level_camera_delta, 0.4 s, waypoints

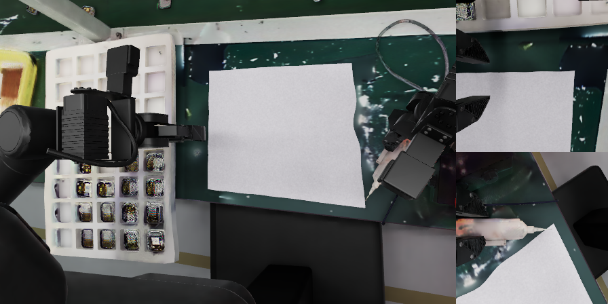R 85 681 54, -15 97 -22, -84 -1 54, 27. L -286 631 88, 19 98 7, 98 -19 -1, 47. Camera 717, -32 95 8, 95 32 0

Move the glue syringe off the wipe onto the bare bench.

R503511502500491500473 L500500500500500500499
